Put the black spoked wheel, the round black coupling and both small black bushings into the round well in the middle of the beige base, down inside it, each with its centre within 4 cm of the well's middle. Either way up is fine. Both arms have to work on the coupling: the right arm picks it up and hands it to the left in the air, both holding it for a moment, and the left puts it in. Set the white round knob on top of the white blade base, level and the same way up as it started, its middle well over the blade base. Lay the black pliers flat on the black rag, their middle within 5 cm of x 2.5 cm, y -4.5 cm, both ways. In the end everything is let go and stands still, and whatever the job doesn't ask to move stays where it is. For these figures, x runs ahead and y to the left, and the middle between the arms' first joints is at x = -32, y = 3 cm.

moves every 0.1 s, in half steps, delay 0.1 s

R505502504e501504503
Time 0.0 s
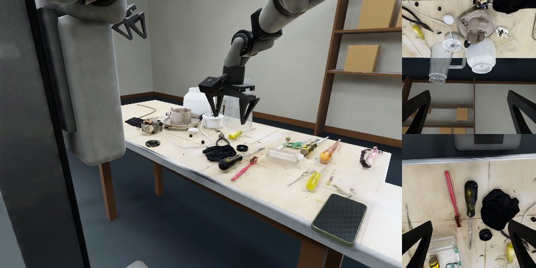C520 R518546399495600500428496569090e527472319 L443491471541582541428501570090e353488439

R519510517503506499500e504514511
R536522536505510498500e508528521
R551532551505514498500e509542535
R556538567505518498500e511550549
R553544576505518498500e511554560
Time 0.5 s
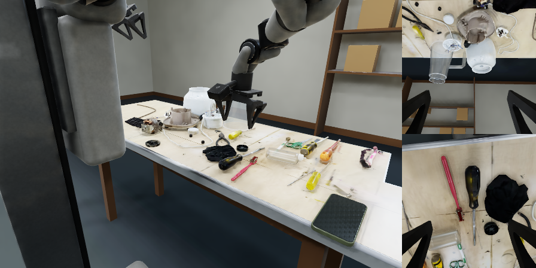C520 R528553408496600503435495576090e528479325 L443491471541582541428501570090e353488439

R548552583505518498500e508556571
R542556587503516499500e503554580
R528554589503514499500e500548588
R515550588500512500500e495540590
R505546581498508499500e491532588
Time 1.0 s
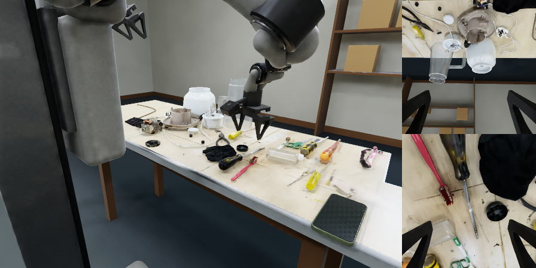C520 R537566424498600503445496583090e528490341 L443491471541582541428501570090e353488439

R500540572496506498500e490524581
R495532561496504498500e489516569
R494520548e490508552
R495510531e495502531
R500502515e499500513
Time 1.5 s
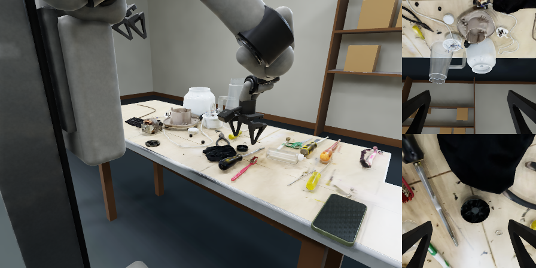C520 R537576437499600500448499585090e526496357 L443491471541582541428501570090e353488439

R502498505
R504498502
R504498502
R504498502
R504498502
R504498502
hold
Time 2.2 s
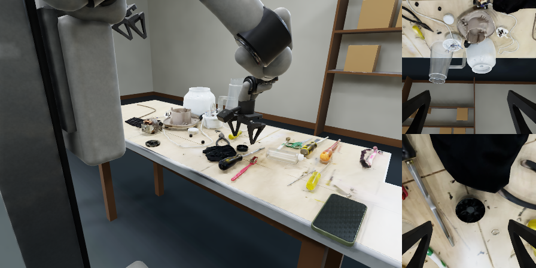C520 R537576439499600501448499586090e526496359 L443491471541582541428501570090e353488439

hold
hold
hold
R502508501498502499467
R503512499498502499467
R502514501500500500480
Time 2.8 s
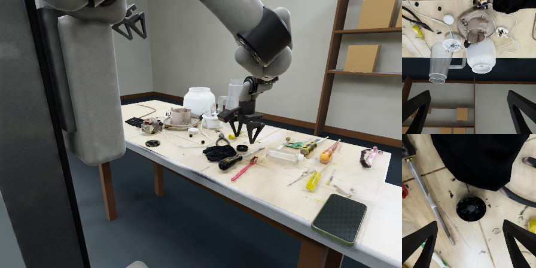C520 R538576439500600500449500586057e526496359 L443491471541582541428501570090e353488439

R499514502
R498514499
R496514500
R496512498
R496510500
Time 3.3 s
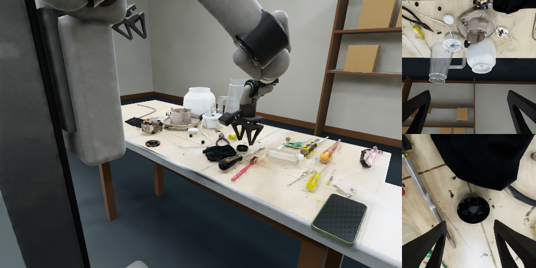C520 R539579439500600500449500586056e525497360 L443491471541582541428501570090e353488439

R496510500
R496512500
R494514499
R494514499
R494514499
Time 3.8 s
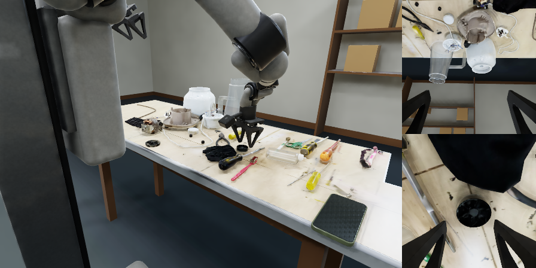C520 R539581439500600500449500586056e525498361 L443491471541582541428501570090e353488439

R496512500
R496512500
R494510499
R494506499
R494504499
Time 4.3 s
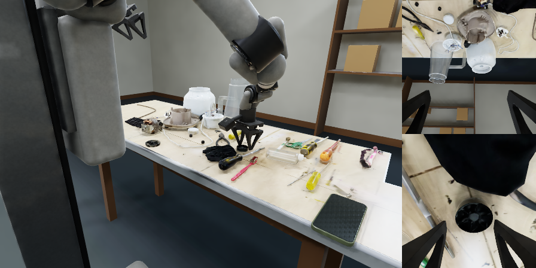C520 R539583439500600500449500586056e524499362 L443491471541582541428501570090e353488439

R496502500
R496502500
R496502500
R496502500
hold
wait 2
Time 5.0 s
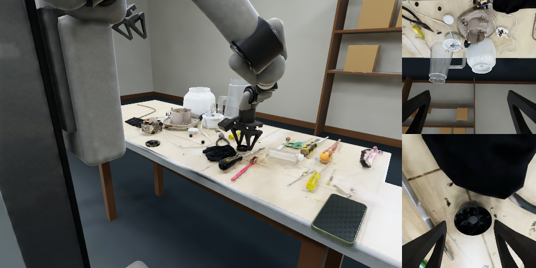C520 R538583439500600500449500586056e524499362 L443491471541582541428501570090e353488439

hold
R498508499
R496518498
R497520497
R496516498
R500508500500500500475
R498508499500502500475
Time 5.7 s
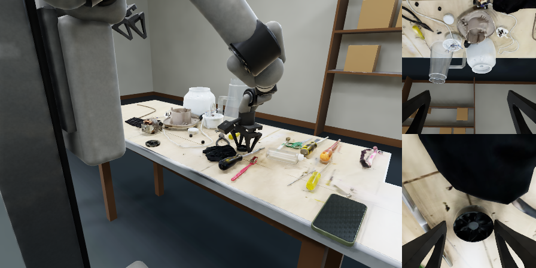C520 R538586439500600501448499585047e523500362 L443491471541582541428501570090e353488439

R499508497500502500485
R500506496498502499492
R498506495498502499492
R500506496500502500492
R501482494
R503456493
R518432480
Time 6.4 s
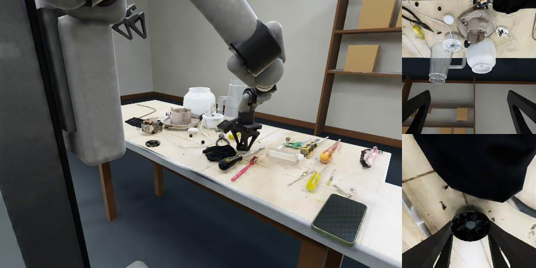C520 R537584439499600502449498586040e524499361 L443491471541582541428501570090e353488439

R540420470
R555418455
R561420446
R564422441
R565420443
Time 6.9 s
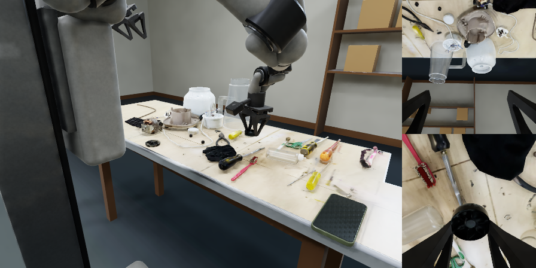C520 R544566431498600502448498586035e529489352 L443491471541582541428501570090e353488439

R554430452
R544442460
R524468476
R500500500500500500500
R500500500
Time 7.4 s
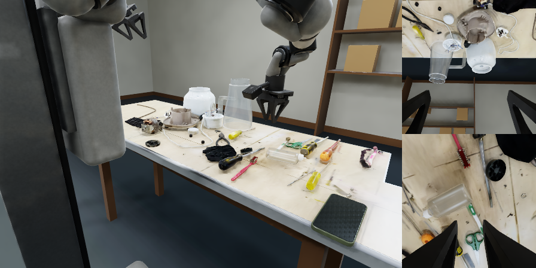C520 R554554423499600501449498586030e531479346 L443491471541582541428501570090e353488439

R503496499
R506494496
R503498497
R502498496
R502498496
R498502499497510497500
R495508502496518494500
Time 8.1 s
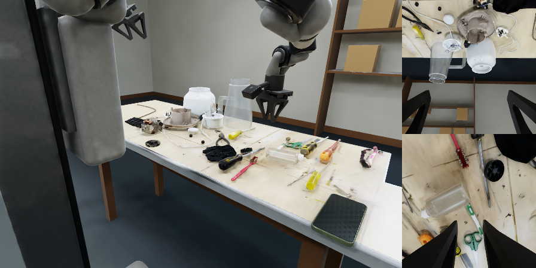C520 R554554424500600502451498587030e531480346 L443491471541582541428501570090e353488439

R487514505495528491505
R482516505496534489505
R480520504494536489506
R481522503492538488500
R482520505492538488505
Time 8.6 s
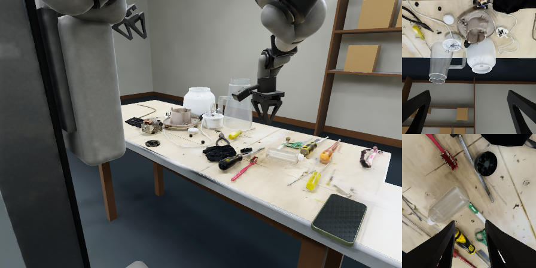C520 R551557427509600497479504598037e531481344 L443491471541582541428501570090e353488439

R480520506494536489500
R476520509494536489505
R473520512494536489500e497508527
R472520514496536489505e495506535
R477514516496536489500
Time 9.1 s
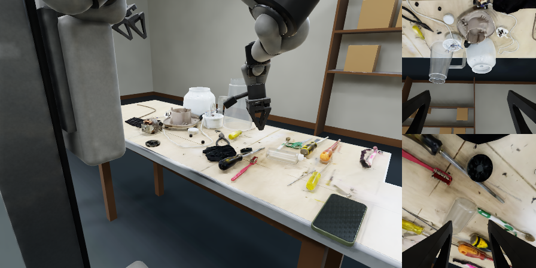C520 R546563427515598488510510599043e530484347 L443491471541582541428501570090e353488439

R488506521496538485505
R483510519495536487500
R473518516496534489505e490502557
R476516515496536489500e487494562
R482512516495536487505
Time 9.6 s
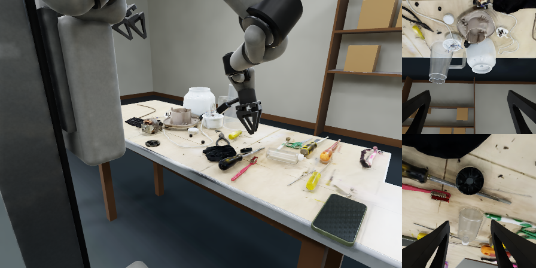C520 R542567429520595477544512589049e527488357 L443491471541582541428501570090e353488439

R484506526499536487500
R481514518497536488505
R478522510495536491500e474498567
R483514508498520495500e483484552
R492506512500506496500
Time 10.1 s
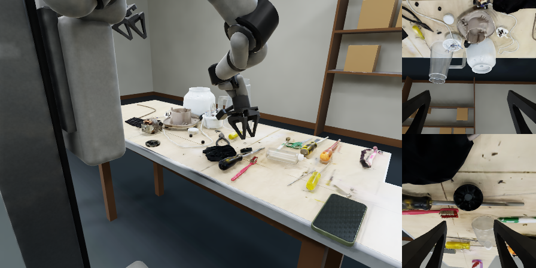C520 R537573431519592465571511569055e523489371 L443491471541582541428501570090e353488439

R504502515504502495500
R499514506502504496500
R499516502e492494518
R495518502e491490520
R495512502
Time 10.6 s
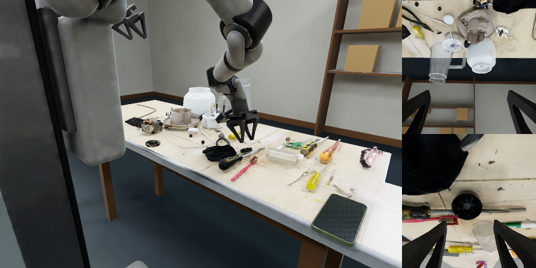C520 R537576431520592465573510568055e521488375 L443491471541582541428501570090e353488439

R503504508
R503506503
R502508501
R501508503e495492511
R500510500e495492511
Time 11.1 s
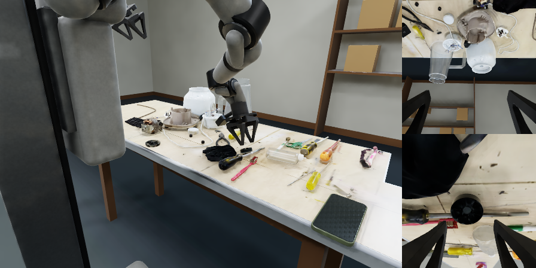C520 R538578432520592466573508567055e520488376 L443491471541582541428501570090e353488439

R502508501
R502504505
R501506503
R501508503
R504508502
